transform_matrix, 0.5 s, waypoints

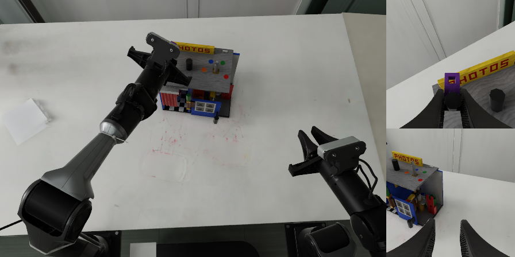R 223 -231 304, 89 25 -38, 27 -96 -1, 25. L 471 82 264, 85 -26 -46, -41 -88 -26, 15. Camera 4 38 957, 35 -2 -94, -3 -100 1
right matrix: 0.365 0.272 0.890 0.223 0.097 -0.962 0.254 -0.231 0.926 -0.006 -0.378 0.304; gripper: 0.025
left matrix: 0.339 -0.405 0.849 0.471 -0.404 -0.878 -0.258 0.082 0.850 -0.256 -0.461 0.264; gripper: 0.015

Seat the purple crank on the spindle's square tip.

right matrix: 0.363 0.277 0.890 0.223 0.093 -0.961 0.261 -0.231 0.927 -0.012 -0.375 0.304
left matrix: 0.596 -0.188 0.780 0.472 -0.184 -0.978 -0.095 0.019 0.781 -0.087 -0.618 0.278; gripper: 0.000
